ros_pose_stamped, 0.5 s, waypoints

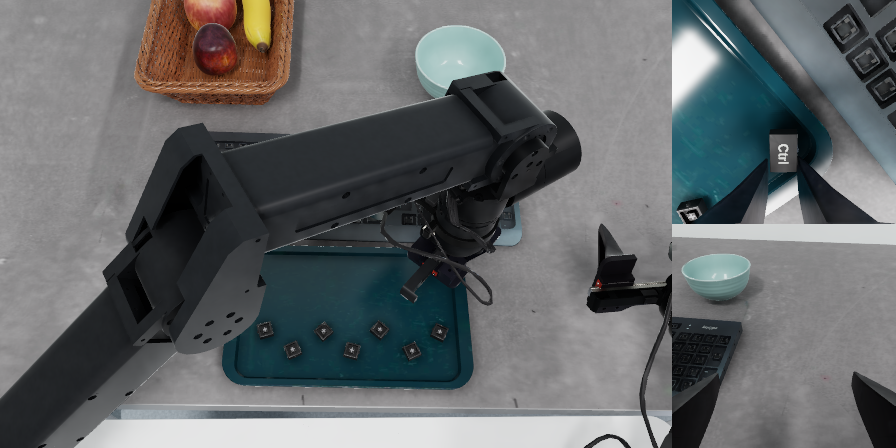R 235 -304 114, 94 7 -33, 7 -100 1, 79. L 239 -121 27, -1 0 -100, 74 -67 0, 14. Camera -33 5 623, 48 0 -87, -1 -100 0
right_pose: {position: {x: 0.2355, y: -0.3044, z: 0.1137}, orientation: {x: -0.816, y: -0.033, z: -0.576, w: 0.018}}
right_gripper: {position: 0.0791}
left_pose: {position: {x: 0.2391, y: -0.1212, z: 0.0271}, orientation: {x: -0.915, y: -0.404, z: 0.003, w: 0.000}}
left_gripper: {position: 0.0142}

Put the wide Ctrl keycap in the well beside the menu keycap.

right_pose: {position: {x: 0.2215, y: -0.2814, z: 0.1165}, orientation: {x: -0.834, y: -0.223, z: -0.505, w: 0.017}}
right_gripper: {position: 0.0527}
left_pose: {position: {x: 0.2474, y: -0.1125, z: 0.0435}, orientation: {x: -0.893, y: -0.449, z: -0.017, w: -0.004}}
left_gripper: {position: 0.0075}
